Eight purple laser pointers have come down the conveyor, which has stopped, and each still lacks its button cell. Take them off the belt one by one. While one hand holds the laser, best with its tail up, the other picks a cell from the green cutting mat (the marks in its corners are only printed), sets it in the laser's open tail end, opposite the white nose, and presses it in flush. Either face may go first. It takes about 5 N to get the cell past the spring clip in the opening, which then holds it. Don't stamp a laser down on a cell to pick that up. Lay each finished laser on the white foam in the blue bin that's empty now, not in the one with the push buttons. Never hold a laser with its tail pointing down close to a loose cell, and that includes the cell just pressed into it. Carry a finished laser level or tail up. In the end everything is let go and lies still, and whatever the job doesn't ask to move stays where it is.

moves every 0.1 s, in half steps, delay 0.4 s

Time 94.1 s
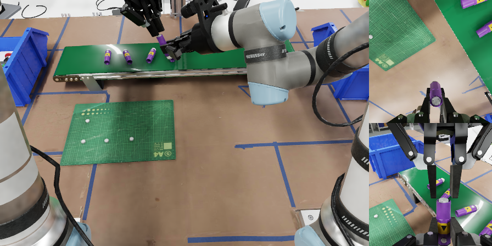C550 R484610406427550546553500585018 L481601407542587473554500584019

L504512498
L505512496
L504510498
L504506498
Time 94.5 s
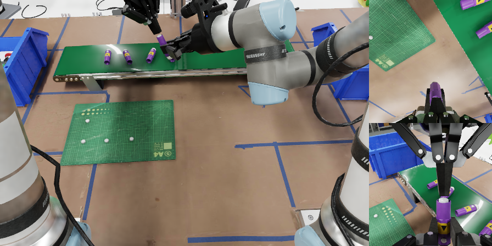C550 R484610406427550546553500585018 L481601408542586473554500584000

L503504499
hold
hold
hold
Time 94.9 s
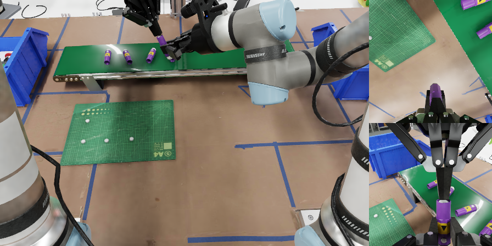C550 R484610406427550546553500585018 L481602407542587473554500584000

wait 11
L497494501
L492484504
R513500502 L488480506
R527500507501500496490 L485478507
R569504513497498486490 L478474514
R606506519496496478490 L471470517
R653506528494492469490 L463472515503500502500
